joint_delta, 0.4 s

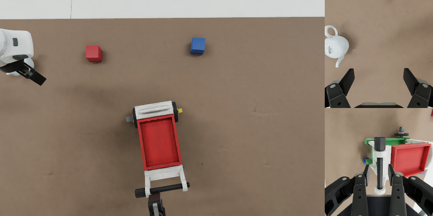R joints -5 -43 54 -128 22 120 -59, 283 17 291, 39 8 -92, 91 13 39, 38. L joints 7 20 -14 -86 9 103 29, 650 423 178, -8 8 -99, -56 -83 -2, 88. Camera 454 0 873, 12 0 -99, -1 -100 0

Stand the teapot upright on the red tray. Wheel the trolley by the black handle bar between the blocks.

R502481496489494499498499 L501776537850564397680500
